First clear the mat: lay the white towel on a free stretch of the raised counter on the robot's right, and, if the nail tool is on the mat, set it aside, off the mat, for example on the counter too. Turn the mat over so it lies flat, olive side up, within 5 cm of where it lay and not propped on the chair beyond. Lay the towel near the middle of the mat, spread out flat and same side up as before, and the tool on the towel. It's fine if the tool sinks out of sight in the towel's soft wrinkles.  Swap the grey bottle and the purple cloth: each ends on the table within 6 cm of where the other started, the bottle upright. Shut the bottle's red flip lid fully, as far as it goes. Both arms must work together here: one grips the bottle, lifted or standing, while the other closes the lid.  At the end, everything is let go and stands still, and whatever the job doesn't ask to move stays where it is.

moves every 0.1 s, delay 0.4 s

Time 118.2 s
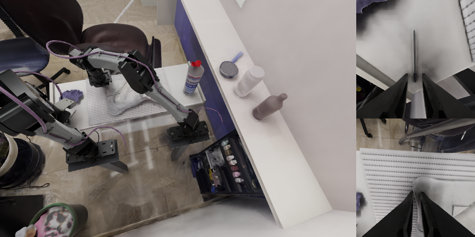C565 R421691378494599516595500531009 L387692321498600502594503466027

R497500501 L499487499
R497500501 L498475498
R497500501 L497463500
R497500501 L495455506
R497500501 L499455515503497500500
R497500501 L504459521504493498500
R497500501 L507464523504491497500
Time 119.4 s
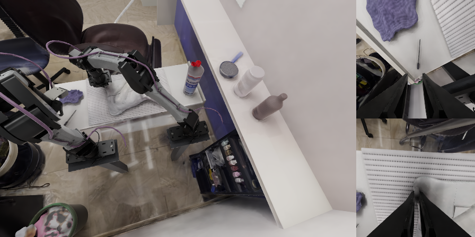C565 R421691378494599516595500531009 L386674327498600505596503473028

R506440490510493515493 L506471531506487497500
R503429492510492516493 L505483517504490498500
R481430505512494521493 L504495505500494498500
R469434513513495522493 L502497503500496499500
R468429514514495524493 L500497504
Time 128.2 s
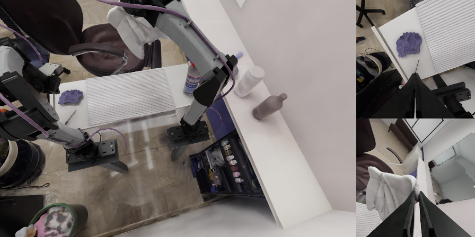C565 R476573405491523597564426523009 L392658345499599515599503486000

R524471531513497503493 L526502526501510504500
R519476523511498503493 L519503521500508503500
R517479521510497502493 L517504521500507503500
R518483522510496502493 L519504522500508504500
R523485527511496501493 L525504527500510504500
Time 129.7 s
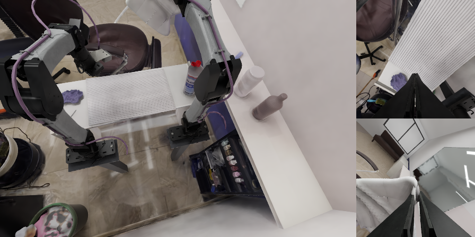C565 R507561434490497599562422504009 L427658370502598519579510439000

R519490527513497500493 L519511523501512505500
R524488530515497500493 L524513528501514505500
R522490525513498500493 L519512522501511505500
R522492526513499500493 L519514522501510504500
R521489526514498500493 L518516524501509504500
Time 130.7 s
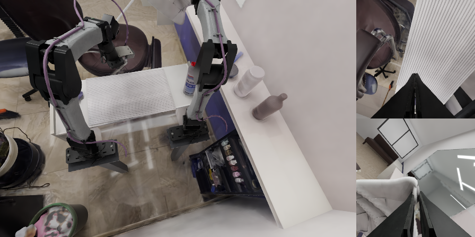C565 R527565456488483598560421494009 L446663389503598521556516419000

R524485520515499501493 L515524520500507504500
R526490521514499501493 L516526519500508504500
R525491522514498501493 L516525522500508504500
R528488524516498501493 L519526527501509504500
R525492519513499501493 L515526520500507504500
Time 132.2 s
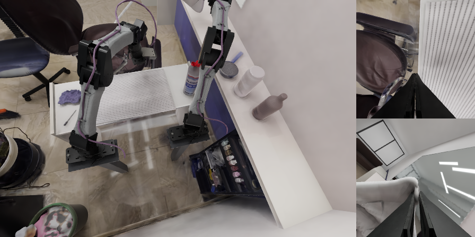C565 R553565480488456589559425471009 L467679411505597524532521408000

R511504507503500501493 L501517501497502503500
R509505505 L499516498497501503500
R506504503 L497514499498501503500
R505503503 L497514498498500503500
R505504503 L496514498498500503500
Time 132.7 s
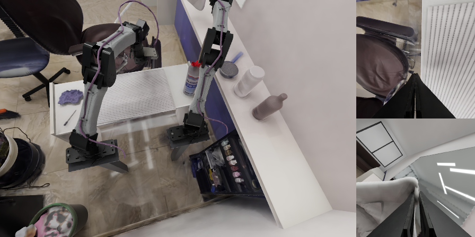C565 R555564482488452587559426468009 L469681413506597524529522407000

R505504503 L497514498498500503500
R505504503 L497513498498500503500
R504503502 L498510498
R502501501 L498505499
R500497499 L499501499
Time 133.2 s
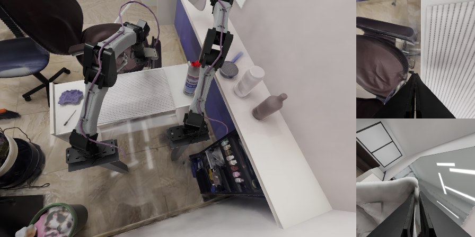C565 R556564482488452587559426468009 L469682413505597524528521407000

R499496498
R499497499
hold
hold
hold
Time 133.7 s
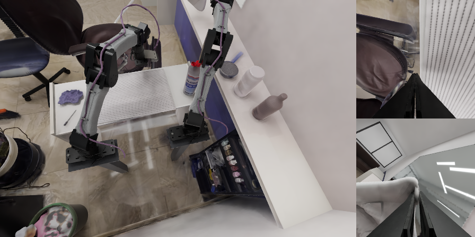C565 R557565483488451587560427467009 L468684413503597522528521406000

L500498501
L501498501
L501498501
L501498501
L500498501
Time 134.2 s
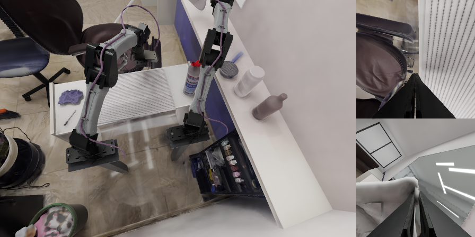C565 R557565483488451586560427467009 L468685413502598522528520406000

L500498501
R498514506500500498493 L500501502
R496526511500500496493 L500504504
R495535515500499491493 L500509503
R494541517499499487493 L499513503
R491538515499499481493 L499517502
R488528511501499475493 L498520500
R488523509501499472493 L499520499
R490522508501500470493 L499519499
R492528508499500469493 L499518499
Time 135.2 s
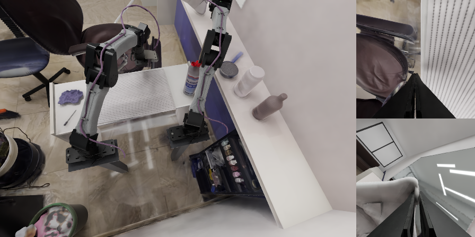C565 R556575487484452586554423467009 L469686414503597524528522406000

R493533509497500469493 L498517499
R493541508495499473493 L498516498
R495548507493498477493 L498515498
R500547494490499483493 L498514498
R505538479488499488493 L498513498
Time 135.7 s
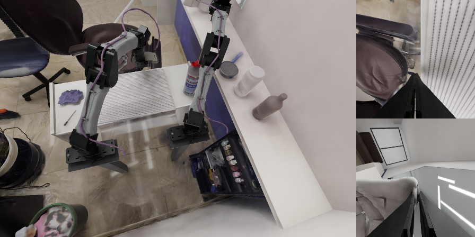C565 R552581490468456584526411464009 L469689414503597524528522407000

R507514461490500491493 L498513497
R507478447498499492493 L498514497
R505459442503499492493 L498513497
R503464444502498492493 L498512498
R503482448498498493493 L498512497
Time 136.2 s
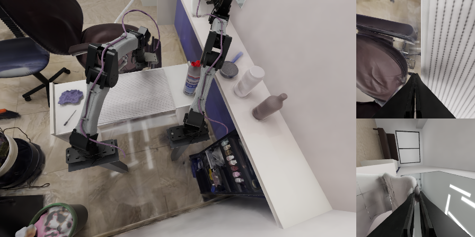C565 R553609490462482591513402486009 L469690414503597524528522407000

R503497452495498494493 L498512497
R503509456491498495493 L498512497
R502515459489498496493 L498512497
R501519461488497496493 L498511497
R500522462487497496493 L499507498
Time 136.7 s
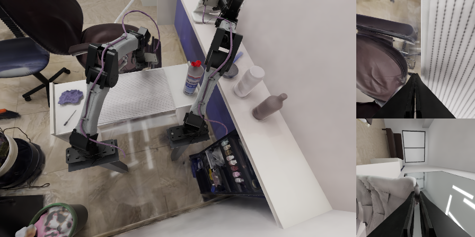C565 R557602472462487592507401489009 L469690414503597524528522407000

R500525461487497496493
R500526461486498496493
R499526460486498496493
R499525460486498496493
R499529461484498496493
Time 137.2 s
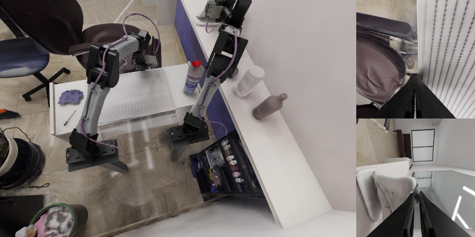C565 R561612459463503593505400505009 L469694413503598522528520406000

R499533463481498496493
R498536464479498497493
R497539463478498498493
R498539461477499498493
R499539459476500498493
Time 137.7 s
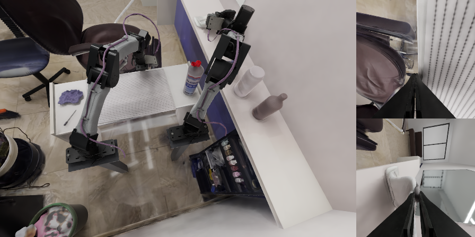C565 R563622448465522591501403524009 L469694413503598522528520406000

R497528467481500499493
R497525469482500499493
R497525472482501500493
R498525473482501500493
R498515479488500500493
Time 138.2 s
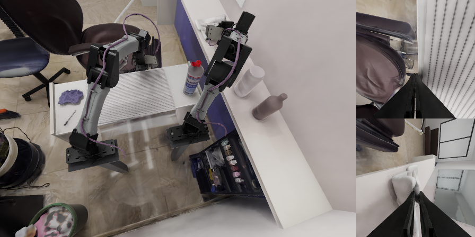C565 R565635439467545583498412547009 L469694413503598522528520406000

R498513483490499500493
R498513485490499500493
R498513487490500501493
R498515488491500501493
R497518488490499502493
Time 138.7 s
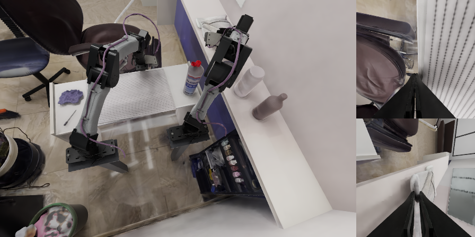C565 R565643433469558575498421561009 L469694413503598522528520406000

R496519489490499502493
R496518489490499502493
R496515490491500501493
R496512490493500501493
R496509491495500502493
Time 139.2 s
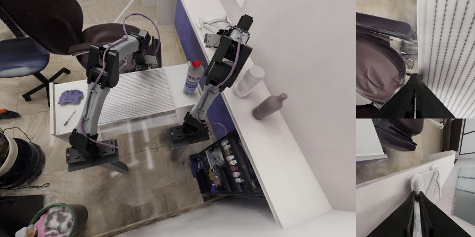C565 R566646431470564571497425566009 L469694413503597522528521406000

R497508492496500502493
R496508492496499502493
R496508492496499502493
R496508492496499502493
R495507493496499502493
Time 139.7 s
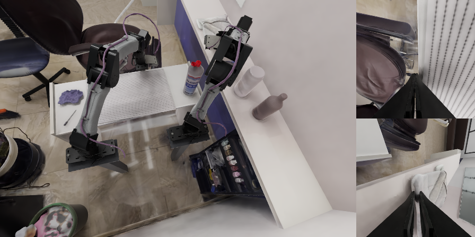C565 R566648430471567569497428569009 L469694413503597522528521406000

R496506494496499502493
R497505495497500501493
R498504497
R499502499
R499502499
hold
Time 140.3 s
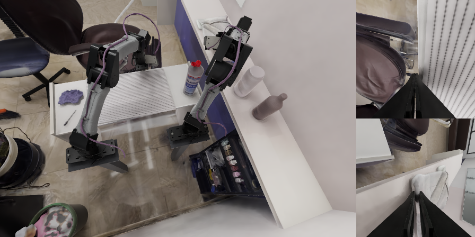C565 R565649429470569566498430572009 L469694413503597522528521406000

hold
hold
R501498501
R501498501
R501498501 L501499496
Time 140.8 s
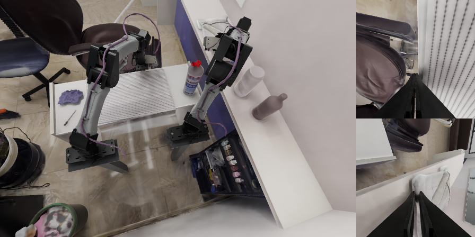C565 R565650428470569565498431572009 L469694413503597522528521406000

L502499492498500500500
L502499488
L502498486497500500500
L504497484
L505494481496500500500
L506494477495500500500
L507495474494500501500
L508496470493500501500
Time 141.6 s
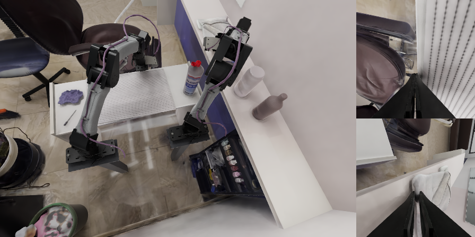C565 R565650428470569565498431572009 L469695413503597523528521406000

L509498467492500501500
L508499468491500500500
L508501466490501500500
L508503466489500500500
L505504470491500500500
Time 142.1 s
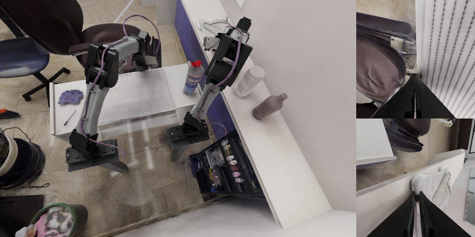C565 R565650428470569565498431572009 L469694412502597525528524407000

L504504470491499500500
L504504469490499500500
L503504470490499501500
L502505472491499501500
L502505473491499501500
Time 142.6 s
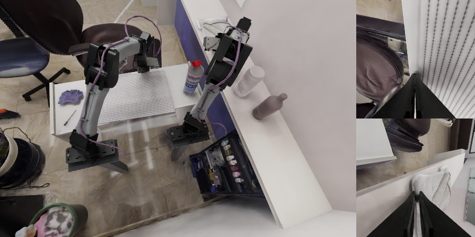C565 R565650428470569565498431572009 L471693408502597523527521406000

L502505474491499501500
L501505476491499501500
L501505476491499501500
L501505476492500500500
L500505477492500501500
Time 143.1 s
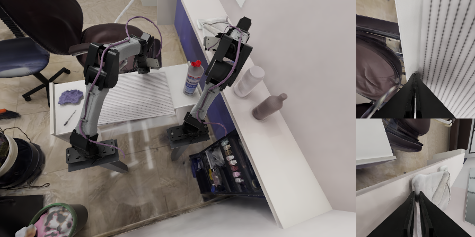C565 R565650428470569566498431572009 L472692407502598522527520406000

L500505481493500501500
L498506488494500501500
L497506493496500501500
L497506494497500501500
L497505495
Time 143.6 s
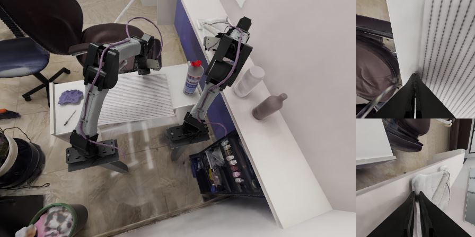C565 R565650428470569566498431572009 L473692403502598518527517405000

L497505495
L497505495
L497505496
L497505496
L497505496
L497505496
L497505496
L497505496
L497505496
L497505496
R500500500500500500540 L498492495
R500500500500500500540 L498480494
R499500500500499500532 L497465497
R499500500500499501505 L498451506
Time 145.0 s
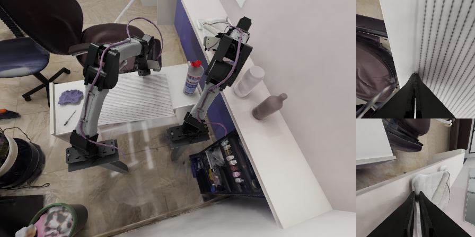C565 R565650428470569566498431572009 L473692402503599517528516405000

L501447520507499498500
R498492497497502500500 L501451523519500501500
R497483496493504500500 L498461515527501505500
R498474494490507500500 L497460504534501509500
R497472491487508500500 L505449510543501508500
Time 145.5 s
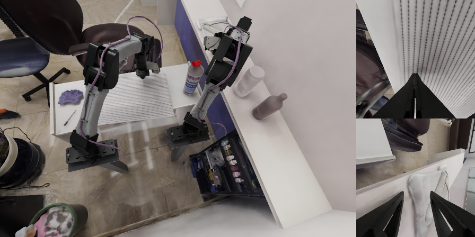C565 R566649429471569566498431572050 L472685395500600504527504404000

R495486488487507501500 L510449529542500503500
R495493485485507502500 L510450532543497501500
R495496484484508502500 L509454527544496501500
R496496487486506502500 L504458522539495501500
R497502489489504502500 L509452518541494500500
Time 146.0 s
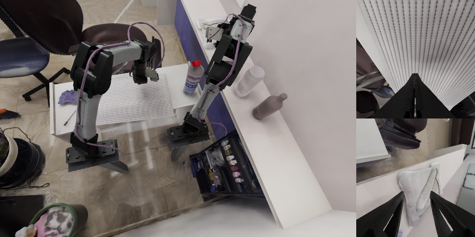C565 R566637430477572565501433574050 L469681378487598513518516403000

R497512490490503502500 L513449518543493498500
R498516491491502502500 L510452515541493497500
R498514494493501502500 L510454510541492495500
R498511496495500501500 L511455508542492493500
R498509497496500501500 L511456505541491492500
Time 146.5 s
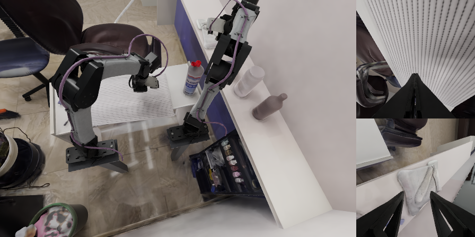C565 R566631427480578560506440580050 L468678369478590536514540409000

R498507498497500501500 L513458502540491490500
R498504498 L514459500539490488500
R499502499 L512463494538490488500
L513463503533490487500
L513466501533492487500
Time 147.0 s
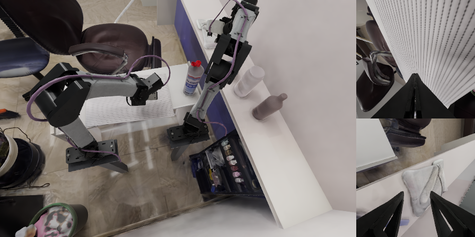C565 R566634426480581556507444583050 L466675355472578557509561421000

L514467496533493487500
L511471485534495488500
L514471493530496487500
L513476492529498487500
L514481489528501487500
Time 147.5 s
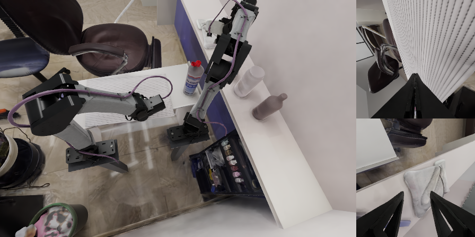C565 R565635426480581555507445583050 L466674344470563571509576436000

L515487482527504489500
L516486490523503487500
L517491498520502486500
L518495502517501486500
L520500502515503488500
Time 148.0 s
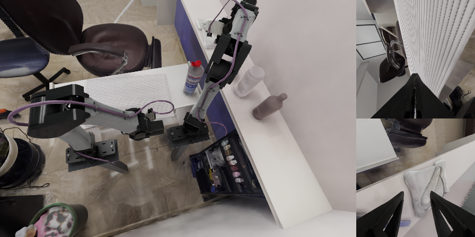C565 R565635426480581555507445583050 L465674332473547584503587451000

L523500502514504488500
L523498503513504487500
L525497504512504487500
L525497504511504487500
L525497504510504487500
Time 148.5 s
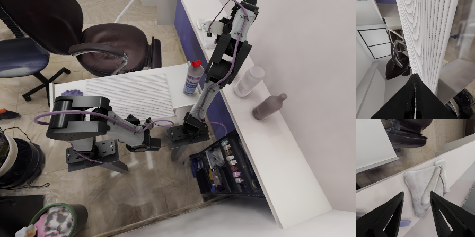C565 R565635426480581555507445583050 L463678328474539589498591460000

L525498503510504487500
L525498503510504487500
L525496504509504487500
L526493506509504487500
L526491507508503486500
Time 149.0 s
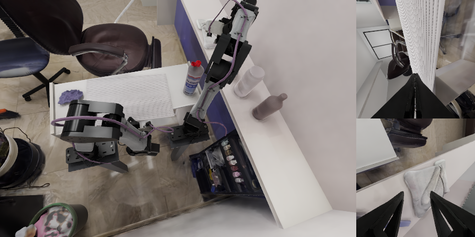C565 R565635426480581555507445583050 L463681326475535590496593463000

L526491507508504487500
L526492507508504487500
L526492507508504487500
L524493506507503487500
L520494505506502489500
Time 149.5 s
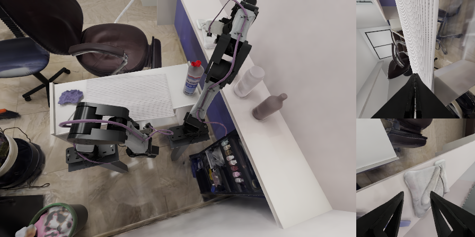C565 R565635426480581555507445583050 L463682325475534591496593464000

L513496503504502493500
L507498502502501496500
L502499501
hold
hold
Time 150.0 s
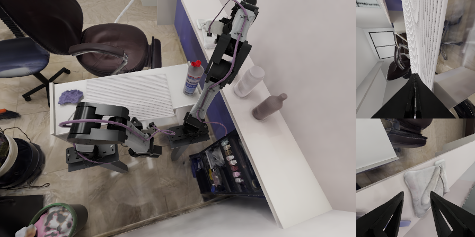C565 R565635426480581555507445583050 L469680327481530593504595470000

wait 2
L503510497503506499540
L506520495506513498540
L506532495510512500526
L506537497511508501500
L508529499509503499500
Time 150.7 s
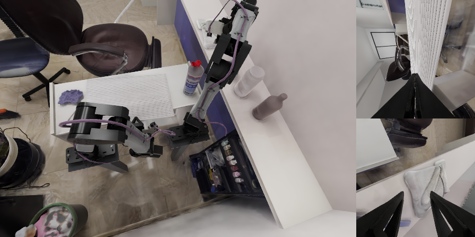C565 R565635426480581555507445583050 L470681327483529594507596471014

L506520504508501495500
L505514507508501495500
L501511507507501497500
L499508510506501499500
L499503511504501499500
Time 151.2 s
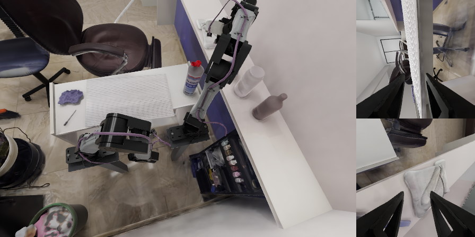C565 R565635426480581555507445583050 L471692327491519598501598481039

L498502512504501501500
L500501508
L503499507
L506498508
L504498510502501499500
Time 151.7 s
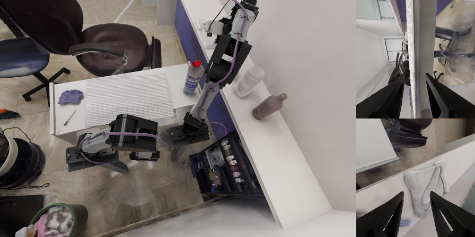C565 R565635426480581555507445583050 L470695330492513599502599487039

L503499510
L506499507
L509498504502501498500
L509498502502501497500
L506498501
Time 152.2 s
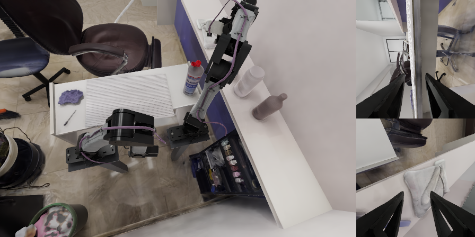C565 R565635426480581555507445583050 L468695333492512599500599488039

L503498501
L502499501
hold
hold
hold
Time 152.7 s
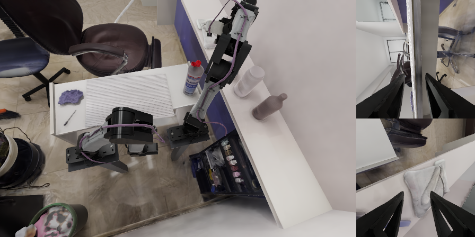C565 R565635426480581555507445583050 L471695334494511599501599489039

L498500500
L498501500
hold
hold
hold
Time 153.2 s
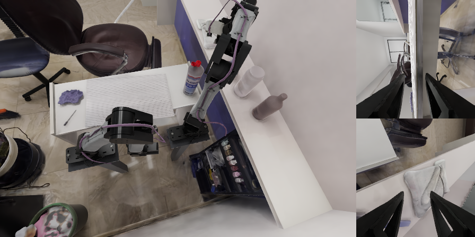C565 R565635426480581555507445583050 L471695334494510599502599490039

L499501500500500501461
L499501500500500501461
L499501500500500501482
L500507499496500500500
L500508499495500500500
L500508499495500500500
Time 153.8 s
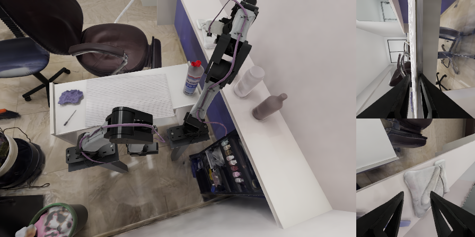C565 R565635426480581555507445583050 L471693335494506600501600494005

L500508499496500500497
L500507499496500500497
L499507499496500500497
L499507499496500500497
L499492499496501502497
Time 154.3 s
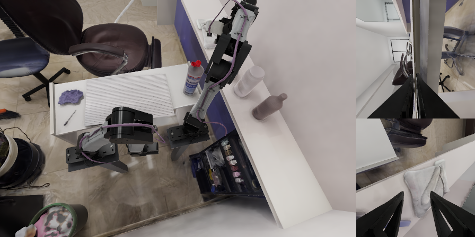C565 R565635426480581555507445583050 L471693335493505600501600495005

L499477499495501504497
L501462499495501506497
L501468499497501506497
L500464499500502512497
L498459499502503518497
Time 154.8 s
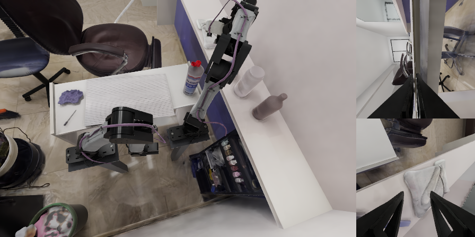C565 R565635426480581555507445583050 L471691335493507600502600493005

L498451499503504521497
L497446499503505527497
L496445498504506532497
L496444499505506536497
L496444499506507538497
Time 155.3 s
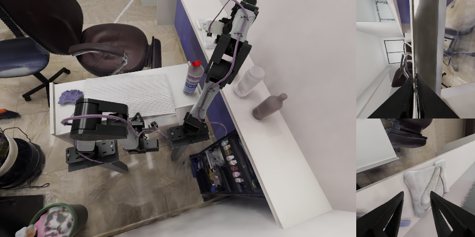C565 R565635426480581555507445583050 L472680334494517598499598482004

L495446500506508539497
L494447500507508539497
L493449500507508539497
L494450501508508539497
L493452501508508540497
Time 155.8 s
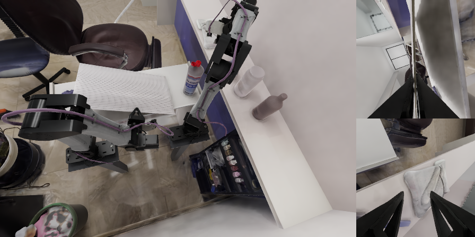C565 R565635426480581555507445583050 L471665333495522597470593478004

L492454501508508540497
L492457501508508539497
L491460501508508539497
L491463501507508539497
L491465501507507540497
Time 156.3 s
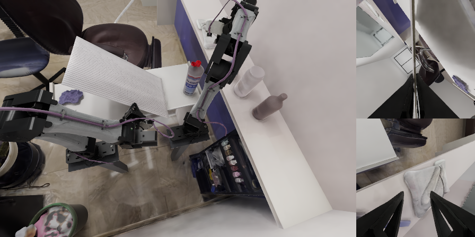C565 R565635426480581555507445583050 L470653333497524597439576479004

L491468502507507540497
L489470502507507540497
L487472502506507541497
L487472503506507541497
L487475503505506542497
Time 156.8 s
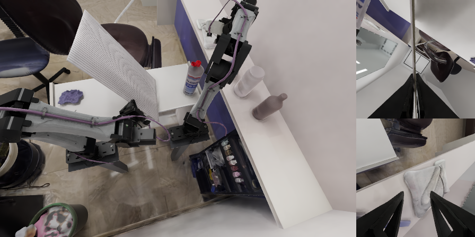C565 R565635426480581555507445583050 L469645332498524597416552486004

L486477504505506541497
L486482505505505541497
L485486505505504541497
L485490505505503541497
L485493505504503541497
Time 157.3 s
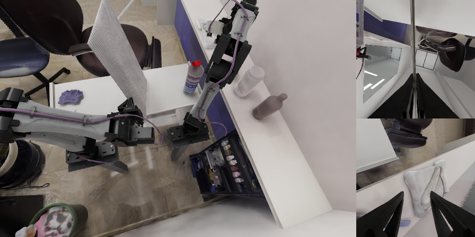C565 R565635426480581555507445583050 L467640332498525597402519493004

L485496506504502541497
L485497506503502540497
L485501506503501540497
L486503506503501539497
L486508506503501538497
